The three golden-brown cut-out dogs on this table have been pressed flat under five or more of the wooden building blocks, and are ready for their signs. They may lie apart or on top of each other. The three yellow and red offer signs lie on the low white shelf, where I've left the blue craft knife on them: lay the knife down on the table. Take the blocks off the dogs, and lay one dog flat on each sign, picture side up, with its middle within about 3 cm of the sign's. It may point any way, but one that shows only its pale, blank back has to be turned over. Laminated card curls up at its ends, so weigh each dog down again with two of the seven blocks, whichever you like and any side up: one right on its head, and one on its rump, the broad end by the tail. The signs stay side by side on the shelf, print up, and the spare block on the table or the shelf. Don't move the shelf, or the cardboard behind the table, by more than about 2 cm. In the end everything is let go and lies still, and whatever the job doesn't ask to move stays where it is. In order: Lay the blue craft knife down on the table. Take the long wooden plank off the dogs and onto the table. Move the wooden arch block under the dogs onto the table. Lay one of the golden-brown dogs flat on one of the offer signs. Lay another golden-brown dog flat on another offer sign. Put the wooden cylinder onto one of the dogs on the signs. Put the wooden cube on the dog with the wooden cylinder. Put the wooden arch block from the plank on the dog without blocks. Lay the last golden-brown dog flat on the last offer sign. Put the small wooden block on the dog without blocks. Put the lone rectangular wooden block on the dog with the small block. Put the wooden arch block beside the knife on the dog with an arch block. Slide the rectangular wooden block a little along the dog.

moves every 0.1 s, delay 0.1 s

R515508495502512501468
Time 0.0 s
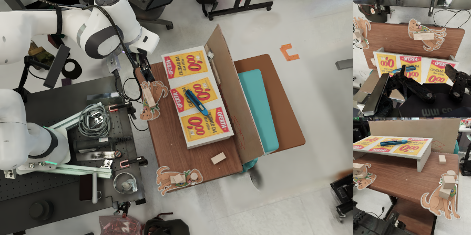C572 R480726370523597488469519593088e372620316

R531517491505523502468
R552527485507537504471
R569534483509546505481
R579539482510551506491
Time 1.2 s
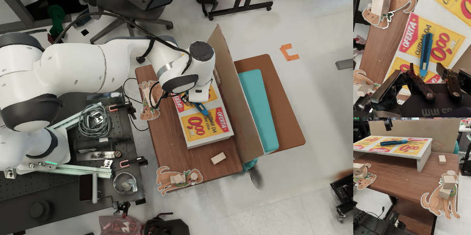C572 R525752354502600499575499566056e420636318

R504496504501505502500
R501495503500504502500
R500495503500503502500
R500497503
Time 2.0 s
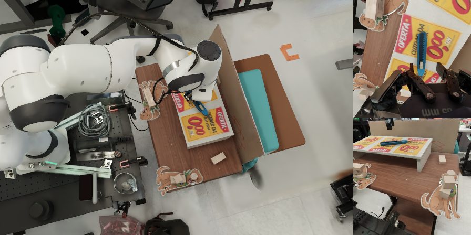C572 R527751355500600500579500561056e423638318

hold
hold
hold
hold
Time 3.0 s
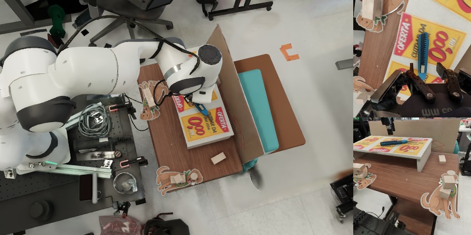C572 R526759355498600500580501561056e426640319

R500533500
R501517499
R501506498499499497500
R501501498499499497500
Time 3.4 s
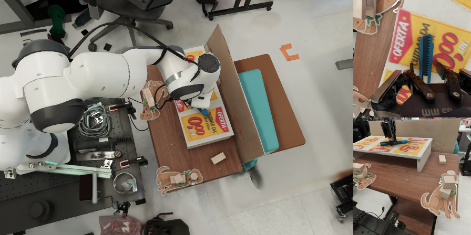C572 R526769356497600501580501560056e430644319

R501499498498499497500
R501499498498499497460
R501499498498499497460
R500499498499499498460
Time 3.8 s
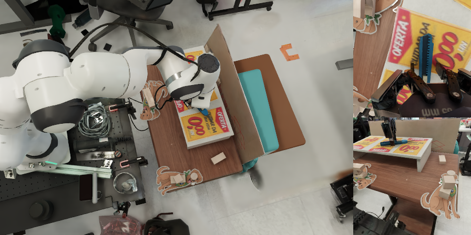C572 R527769356498600501580501561049e430644320

R498499498499499498460
R493485494499500499467
R488470490499500500475
R468468471500507500476
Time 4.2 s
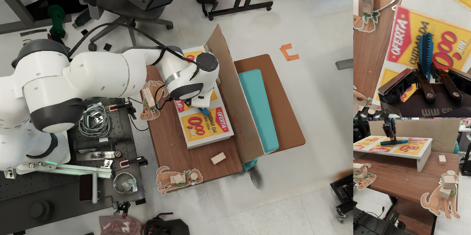C572 R527768356500600500579500561025e429643319

R447471452500514501476
R427483437501520502490
R417492430502523501490
R413501430502524500490
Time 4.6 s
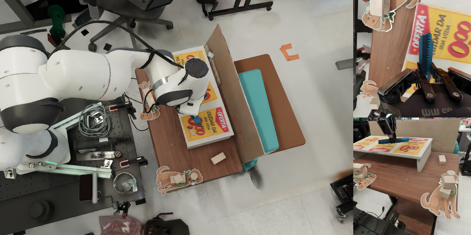C572 R516762343500600498586501550025e419635316

R412506432502525500490
R427529447502520499490
R443551461502514499490
R465562480502508499490
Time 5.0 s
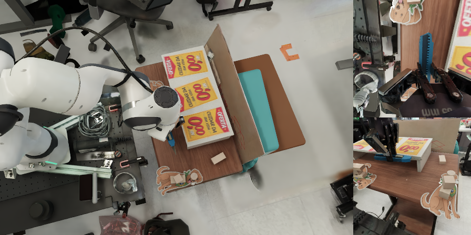C572 R493768323500600498595501530025e406627312

R483566493502504500490
R497551499
R505536500
R508521500
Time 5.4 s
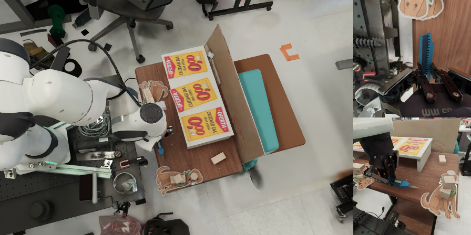C572 R485784320500600500597500525025e412630311

R510512500
R511505500
R510503500
R510502500
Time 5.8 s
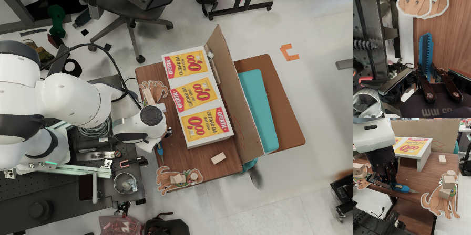C572 R484788320500600500597500525025e416632311

R509502500
R509502500
R509502500
R507502500
R505503499
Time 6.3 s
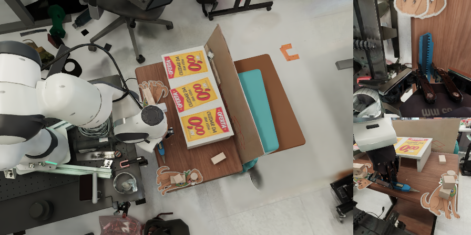C572 R486788320501600500597499525025e416633311

R502502499
hold
hold
R498499499
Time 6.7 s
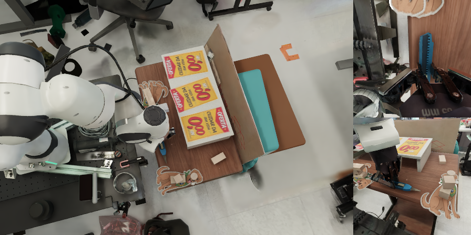C572 R487789320501600500597499525025e418634311

R498498499
R498498500
R498498501
R498498501
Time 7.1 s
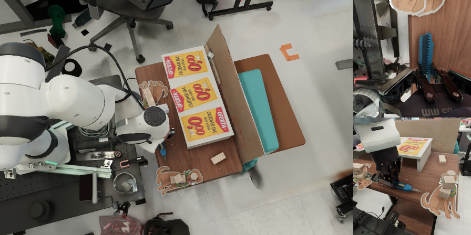C572 R487789320500600500597500525025e418634311

R499498501
R499498501
R499498501500500500530
R499498501500500500530
R499497501500500500530
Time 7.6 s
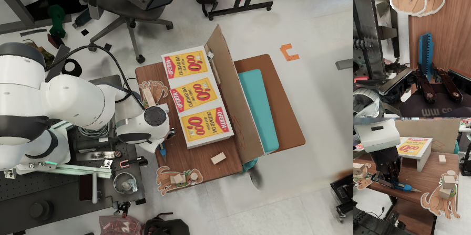C572 R487789320500600500597500525030e418633311

R499496500500500500520
R498483503500500500511
R498470505
R491459528500499500500
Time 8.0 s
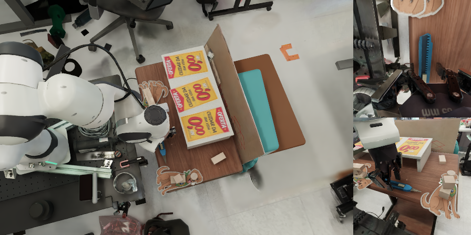C572 R487787320499600500597501525055e416632311

R485453550500497499500
R477457572501495499500
R470463584501494499500
R467470588501494500500
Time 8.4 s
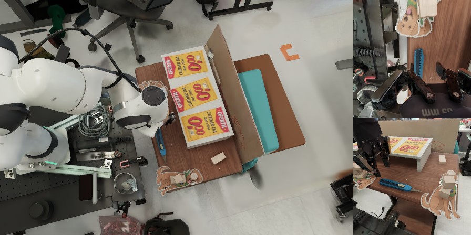C572 R485775334500600499595500530055e406627314

R468475587501494500500
R474488570501496501500
R481500554
R491505532
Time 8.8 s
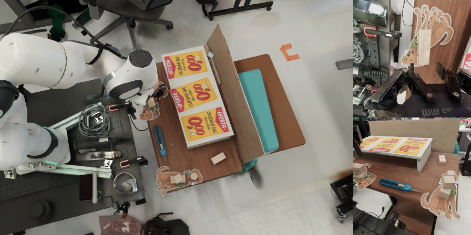C572 R477767359501600498593500537055e398625319

R497507516
R501507509
R502507507
R502507507
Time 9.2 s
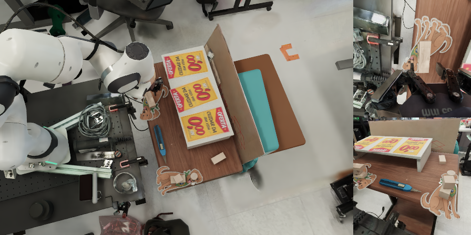C572 R475767363501600498593500537055e398625320

R502507507
R502506507
R502504506
R501502505
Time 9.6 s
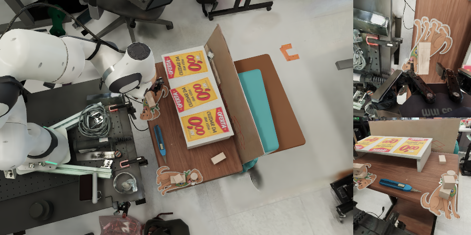C572 R475768364500600499593501537055e399625320

R501501503
hold
hold
hold
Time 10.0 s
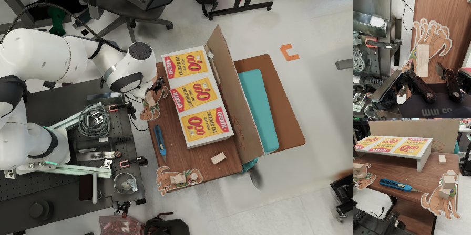C572 R475769365499600499593501536055e401626321

hold
R499510500
R499521500
R498526499
R497527498
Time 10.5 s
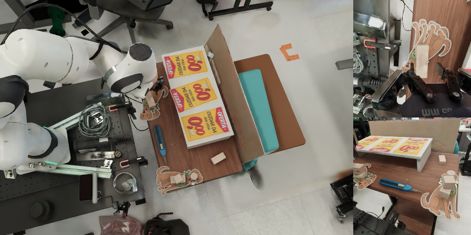C572 R476771366499600500593501536055e402626321

R498519497
R498511497
R499504498
R500501498
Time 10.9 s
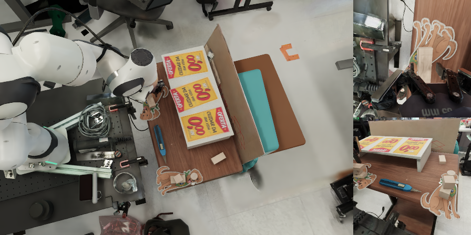C572 R475777365498600501593501536055e407628322

R500500498499499498460
R500500497499499498460
R499500497499499499460
R498500497499499499460
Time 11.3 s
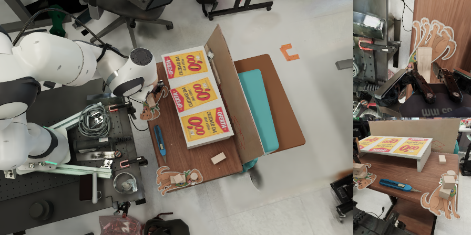C572 R476777366499600500593501536037e407628322

R498488504500499499469
R497476510500499500472
R496470523500483500472
R494467535500466501472
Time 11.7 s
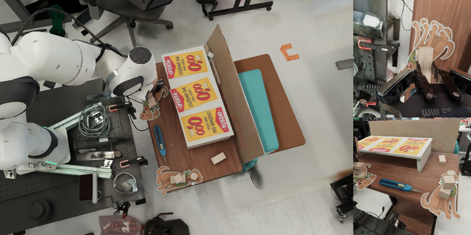C572 R476774367501600500592499540029e405628322

R494470544500452501490
R494474547499446502490
R495479547499443503490
R497481547499442503490
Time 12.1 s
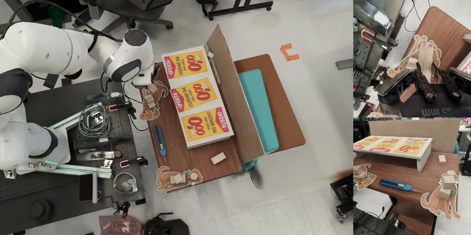C572 R474767379502600500567498574029e402627324

R499483547499441503490
R500486548499440503490
R500496549499443503490
R500504549499446503490
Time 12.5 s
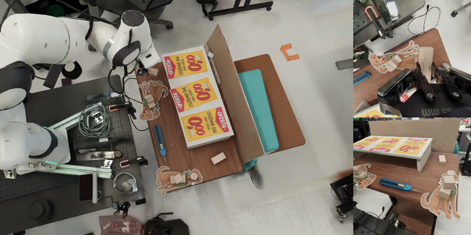C572 R473762392503600500515499599029e403628326

R500533540499462503490
R501559531499477503490
R503571520500488504490
R505574513501494503490
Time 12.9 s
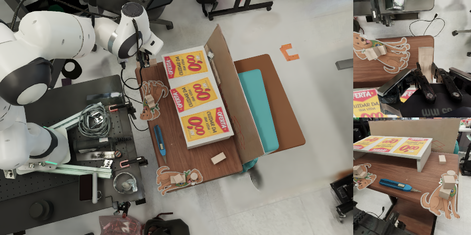C572 R471770402502600499479501598029e411633330

R507555510501498502490
R508536509
R508517510
R508507509
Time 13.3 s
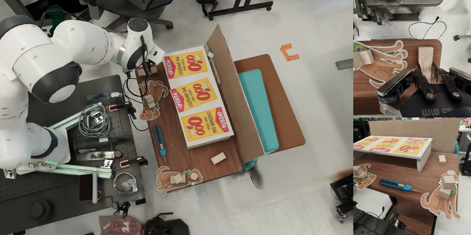C572 R471788403500600500475500597029e422641335

R507501508
R507500506
R506500506
R506500505
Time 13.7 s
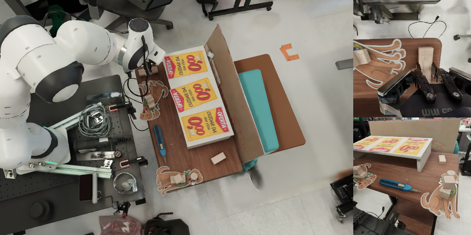C572 R472789404500600500475500597029e423642336

R505500505
R505500505
R504500504
R503501503
R501501501
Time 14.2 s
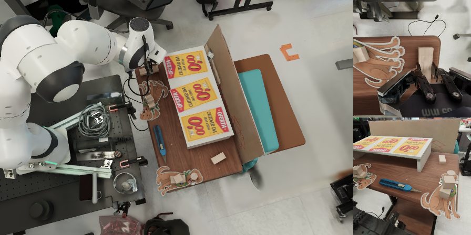C572 R473788405501600500475500597029e423643336

hold
hold
hold
hold
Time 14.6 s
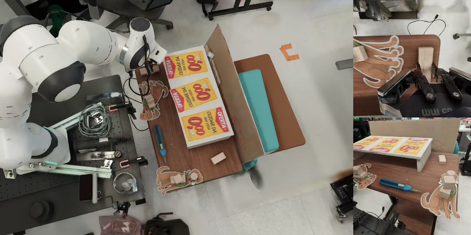C572 R473789405500600500476500597029e423643336

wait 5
R500499499499499501529
R500498499499499500529
R500497500500499500529
R500497501500499500521
